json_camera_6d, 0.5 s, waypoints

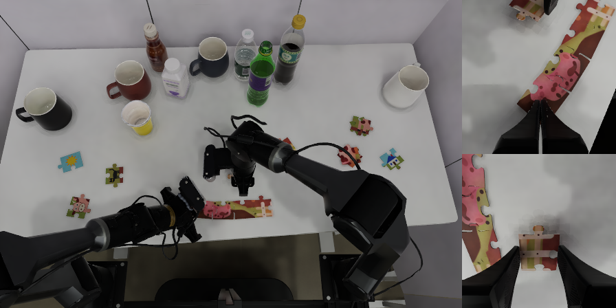R 25 53 849, -2 37 93, 0 -93 37, 44. L -87 142 836, 42 4 90, 57 77 -30, 0. Camera 848, 2 -35 -94
{"right": {"position": [0.025, 0.053, 0.849], "rotation": [-1.000, -0.002, -0.017, -0.005, -0.928, 0.373], "gripper": 0.044}, "left": {"position": [-0.087, 0.142, 0.836], "rotation": [0.707, -0.641, -0.300, 0.567, 0.766, -0.302], "gripper": 0.000}}

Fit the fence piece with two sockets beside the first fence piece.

{"right": {"position": [0.092, 0.098, 0.828], "rotation": [-0.998, 0.044, -0.040, -0.056, -0.930, 0.362], "gripper": 0.033}, "left": {"position": [-0.090, 0.145, 0.838], "rotation": [0.715, -0.637, -0.289, 0.564, 0.769, -0.300], "gripper": 0.000}}
